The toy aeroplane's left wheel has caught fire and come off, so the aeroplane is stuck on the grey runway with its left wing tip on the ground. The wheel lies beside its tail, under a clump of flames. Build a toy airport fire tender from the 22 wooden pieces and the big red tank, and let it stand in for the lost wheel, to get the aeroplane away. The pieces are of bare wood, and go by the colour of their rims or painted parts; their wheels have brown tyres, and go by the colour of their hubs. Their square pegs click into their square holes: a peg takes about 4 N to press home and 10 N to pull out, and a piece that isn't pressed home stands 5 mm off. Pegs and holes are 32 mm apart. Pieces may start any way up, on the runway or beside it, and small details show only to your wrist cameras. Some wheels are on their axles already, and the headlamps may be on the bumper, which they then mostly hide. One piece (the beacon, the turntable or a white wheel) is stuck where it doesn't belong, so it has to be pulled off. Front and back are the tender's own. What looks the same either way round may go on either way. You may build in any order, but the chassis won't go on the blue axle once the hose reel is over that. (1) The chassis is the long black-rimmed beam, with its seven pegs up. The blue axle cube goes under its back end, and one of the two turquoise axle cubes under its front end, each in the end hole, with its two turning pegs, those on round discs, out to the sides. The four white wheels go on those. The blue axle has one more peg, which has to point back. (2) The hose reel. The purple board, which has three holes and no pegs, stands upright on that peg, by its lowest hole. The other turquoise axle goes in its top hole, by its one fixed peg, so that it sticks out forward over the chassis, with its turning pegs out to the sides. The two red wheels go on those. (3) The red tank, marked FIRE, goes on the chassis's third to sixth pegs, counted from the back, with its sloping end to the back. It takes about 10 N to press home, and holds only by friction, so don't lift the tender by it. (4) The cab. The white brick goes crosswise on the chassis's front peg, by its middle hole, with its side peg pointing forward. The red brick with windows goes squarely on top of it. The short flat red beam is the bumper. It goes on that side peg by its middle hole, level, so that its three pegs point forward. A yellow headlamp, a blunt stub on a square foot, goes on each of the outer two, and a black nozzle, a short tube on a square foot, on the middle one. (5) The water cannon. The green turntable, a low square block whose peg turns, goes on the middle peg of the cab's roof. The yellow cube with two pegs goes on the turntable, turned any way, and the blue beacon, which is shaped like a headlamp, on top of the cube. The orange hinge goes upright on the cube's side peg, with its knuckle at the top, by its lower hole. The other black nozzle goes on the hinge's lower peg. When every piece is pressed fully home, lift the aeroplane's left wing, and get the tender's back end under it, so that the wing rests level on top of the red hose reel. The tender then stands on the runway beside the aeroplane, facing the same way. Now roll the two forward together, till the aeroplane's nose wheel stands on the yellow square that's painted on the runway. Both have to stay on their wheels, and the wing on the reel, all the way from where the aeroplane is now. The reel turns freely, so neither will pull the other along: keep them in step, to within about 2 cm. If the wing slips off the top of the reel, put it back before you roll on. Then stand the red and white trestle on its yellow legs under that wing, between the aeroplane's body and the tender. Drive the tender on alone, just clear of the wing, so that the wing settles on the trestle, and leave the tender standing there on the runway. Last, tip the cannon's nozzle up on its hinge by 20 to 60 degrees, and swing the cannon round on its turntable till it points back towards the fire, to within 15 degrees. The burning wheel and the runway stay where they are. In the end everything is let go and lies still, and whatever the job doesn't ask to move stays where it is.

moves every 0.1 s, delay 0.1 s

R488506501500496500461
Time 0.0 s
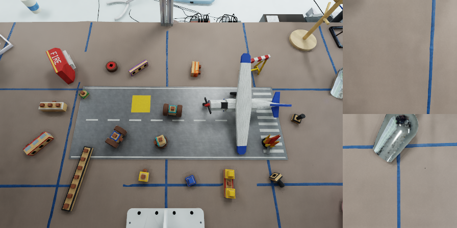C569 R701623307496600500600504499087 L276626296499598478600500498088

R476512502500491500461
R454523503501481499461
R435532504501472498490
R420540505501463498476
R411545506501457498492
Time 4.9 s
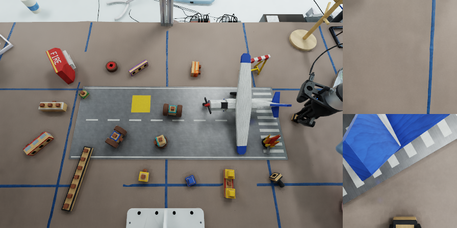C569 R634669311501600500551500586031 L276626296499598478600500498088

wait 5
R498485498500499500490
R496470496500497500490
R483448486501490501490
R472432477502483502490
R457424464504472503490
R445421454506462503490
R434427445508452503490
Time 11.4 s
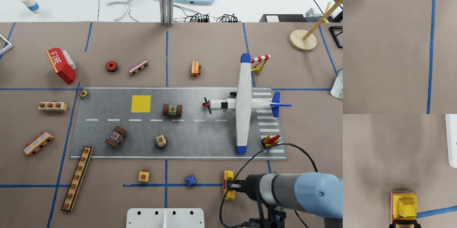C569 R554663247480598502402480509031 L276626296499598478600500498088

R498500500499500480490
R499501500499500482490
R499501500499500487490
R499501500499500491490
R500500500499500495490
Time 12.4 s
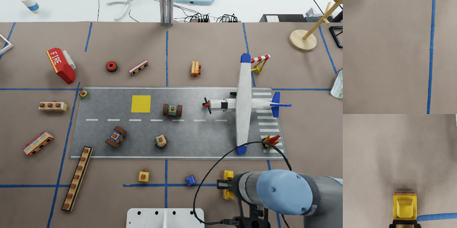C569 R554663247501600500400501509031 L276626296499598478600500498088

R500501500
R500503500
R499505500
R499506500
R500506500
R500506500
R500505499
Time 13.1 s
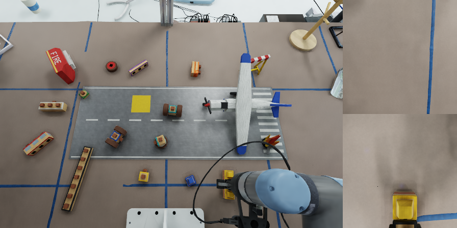C569 R554665247501600500400500509031 L276626296499598478600500498088

R500503499
R500502499
R500502499
R500502499
R500502499
R500502499
R500502499
R500502499
R500502499
R500502499
R500502499
R500502499
R500502499
R500502499
R500501500500500500517
R500500500500500500517
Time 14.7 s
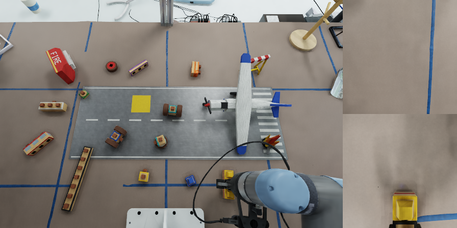C569 R554665247500600500400500509031 L276626296499598478600500498088

R500489500500500500517 L513504499499502501472
R500479500500500500517 L527508498499504501472
R500472500500500500512 L551516496498509502472
R500470500 L570522495496514503490
R500477500 L586527494495518504488
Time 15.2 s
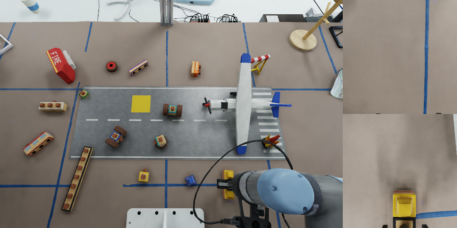C569 R553660247500600500400500509048 L284628296497597477600501493060

R501485500 L597530493494521505500
R501491500 L602532492493523505500
R501495500 L605532491492524505500
R501498500 L607533491491525505500
L608533492491525504500
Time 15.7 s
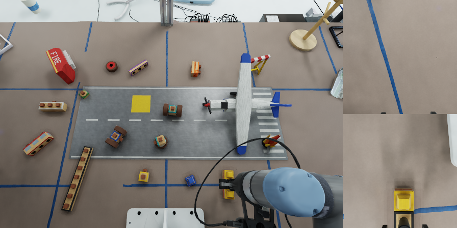C569 R553656247500600500400500509048 L313637294486595472595505470060

L608533491490525504500
L608533491489524504500
L608533491489524504500
L608532491489523504500
L601530491490521503500
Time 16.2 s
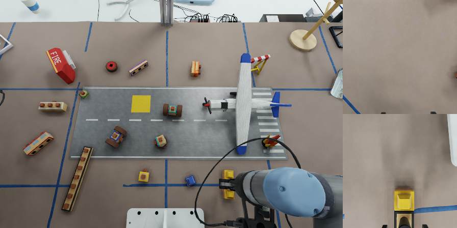C569 R554656247501600500400501509048 L345647291474591467585504447060

L594528492490518502500
L576523493492514502500
L560519494494511501500
L540512496496507501500
L524508498498504501500
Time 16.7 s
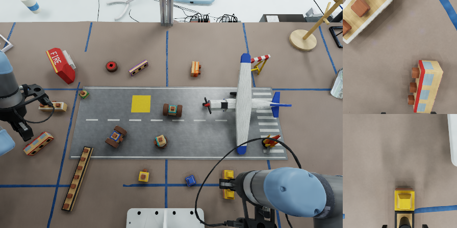C569 R554656248500600500400500509048 L369655289467587464575501434060

L513504499
L506502499
L503501500
hold
hold
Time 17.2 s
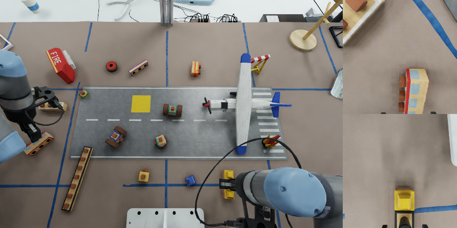C569 R554656247500600500400500509048 L372656289466587464574501432060

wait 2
L500511497
L499521495
L497530492
L494536489
L492534489
L491531489
L493522492
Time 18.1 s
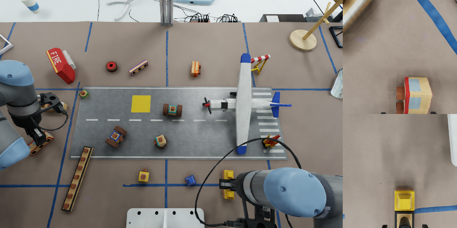C569 R554656247500600500400500509048 L371665287466587464574501432060

L495514494
L497508496
L498504498
L498502499500500500460
L499501499500500500460
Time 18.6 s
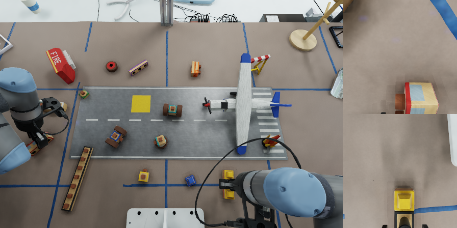C569 R554656247500600500400500509048 L370668285466587464574501432060

L499501500500500500460
hold
L500500500500500500460
L500500500500500500460
L500500500500500500460
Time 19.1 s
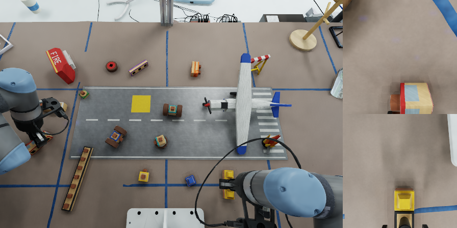C569 R554656247500600500400500509048 L370668285466587464574501432044

L500500500500500500460
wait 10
L500488500
L501477501500499501490
L509466508508490509490
L518458516516480517490
L528458524528468527490
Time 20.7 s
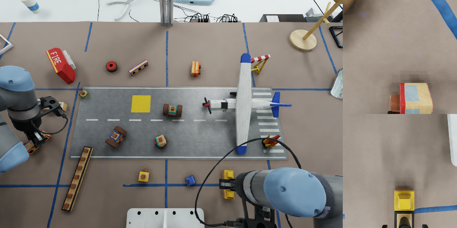C569 R554656247500600500400500509048 L371663286464586465576506435043

L535460529538458534490
L539467531547452537490
L540472532554449538490
L541477533559449536490
L541481533564449534490
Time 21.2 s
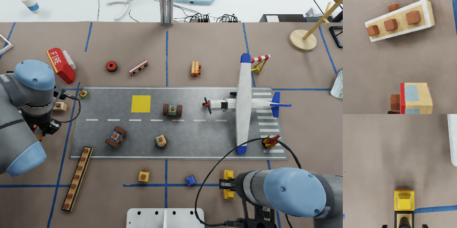C569 R554656247500600500400500509048 L381654295445581481584553487043

L542486534569450531490
L543489535573451529490
L544494536578453525490
L546498538582455522490
L547505538583459518490
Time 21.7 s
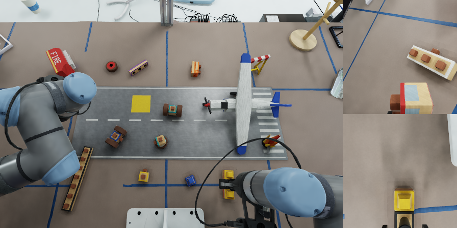C569 R554656247500600500400500509048 L392651304427568500555559560043

L549512539583463515490
L542520533569471511490
L535527527555479507490
L525526518538486504490
L516524511523493502490
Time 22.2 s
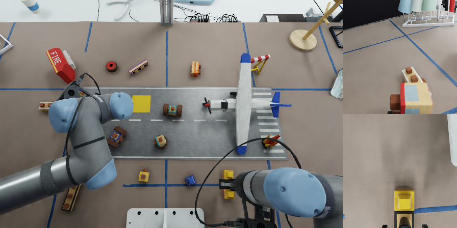C569 R554656247500600500400500509048 L402656313416552517525509596043

L509516505512496501490
L505510503506498500490
L503505501
L502502501
L502501501
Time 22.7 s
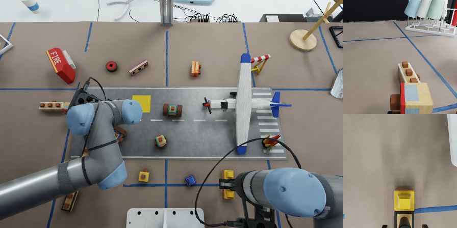C569 R554656247500600500400500509048 L404660314415549519522500598043

L502501500
L502501500
L502501500
L502501500
L502501500
L502501500
L502500500
L502500500
L501500500500500500517
L500500500500500500517
L511494497500500500517
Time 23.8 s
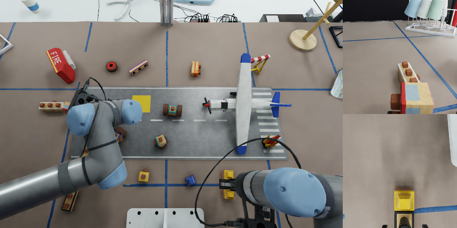C569 R554656247500600500400500509048 L404660314415549519522499598044

L523487495500500500517
L527472492499504499513
L528459491498508497500
L521446490496521494500
L514436489494533491500
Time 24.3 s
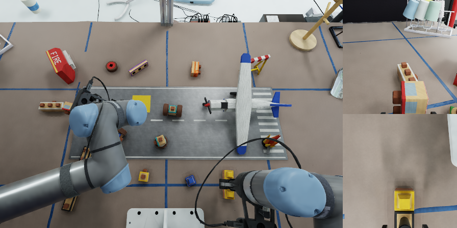C569 R554656247500600500400500509048 L410653312417551523526500597061

L504441488493546489500
L498447488493555489500
L493461488494560490500
L491472489497562492500
L490483489500559495500
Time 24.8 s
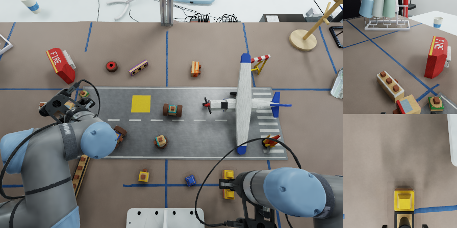C569 R554656247500600500400500509048 L410640309444562555571501570061

L489492490502555497500
L489500491505551498488
L488507491506547499488
L488515491508544500488
L487522491509541501490
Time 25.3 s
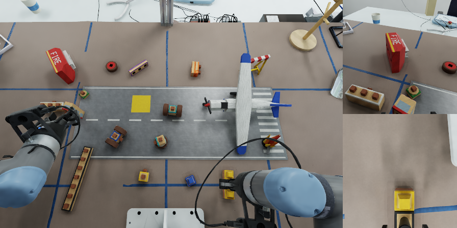C569 R554656247500600500400500509048 L408640307484561578598497522049

L486532491510538501500
L486540492511536502500
L487541493510529501500
L489539494509522501500
L492528496506514501500
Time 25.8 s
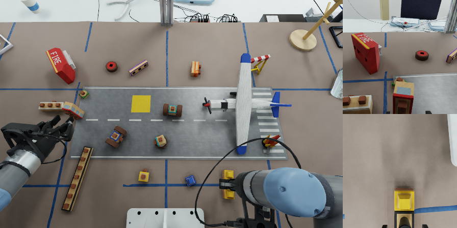C569 R554656247500600500400500509048 L404651305514553584599498485049

L496518497504508500500
L499509499502504500500
L500504499
hold
hold
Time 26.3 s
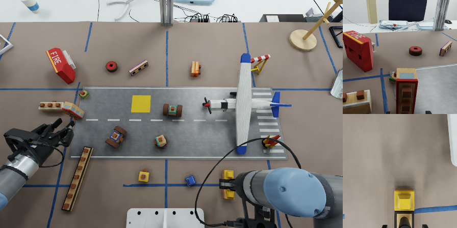C569 R554656247500600500400500509048 L403656304519550584598499478049

hold
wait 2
L503501511
L505503521
L506507531
L507510537
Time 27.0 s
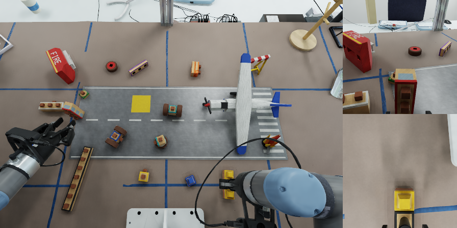C569 R554656247500600500400500509048 L404656307520550584598499478049

L506512535
L506512532
L504509523
L502506515
L500503509
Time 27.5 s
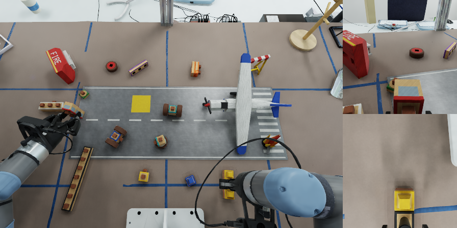C569 R554656247500600500400500509048 L406660315520550584598499478049

L500502505
L499501503500500500460
L499500501500500500460
L499499500500500500460
L499499499
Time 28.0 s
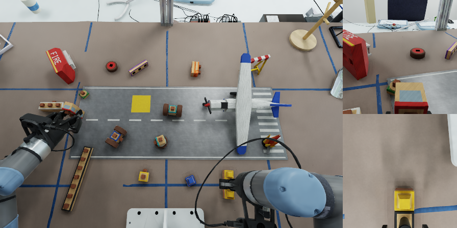C569 R554656247500600500400500509048 L406660317520550584598499478033

L500499498500500500467
L500499498500500500468
L500499498500500500468
L500499498
L500499498
L500499498
hold
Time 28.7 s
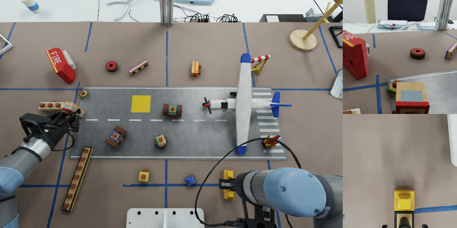C569 R554656247500600500400500509048 L406660317520550584598499478032

hold
hold
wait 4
L499489501499500501490
L498477501499500503490
L492468503494502516490
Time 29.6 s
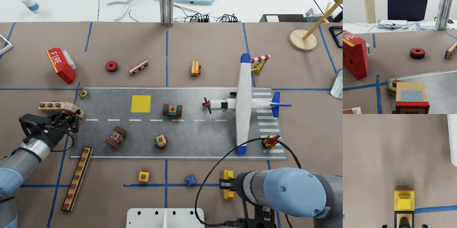C569 R554656247500600500400500509048 L406659316520550584597499478032

L484462506490503530490
L478464508482506545490
L472467508476509556490
L469473508468513561490
L466477507463516563490
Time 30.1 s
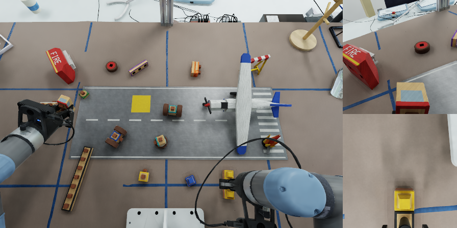C569 R554656247500600500400500509048 L401650319500567574589534470032

L467481506457519561490
L467483505452521559490
L468487505447523554490
L469489505442524550490
L470493505438524544490
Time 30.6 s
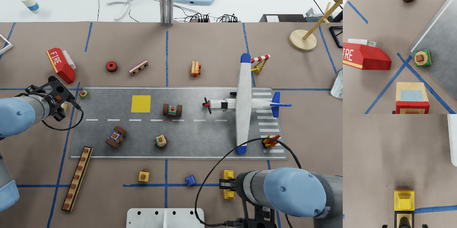C569 R554656247500600500400500509048 L392646321463583542547555431032

L471496506434524539490
L472501506432523532490
L472506507430521527490
L475510506438516519490
L478514506446512513490
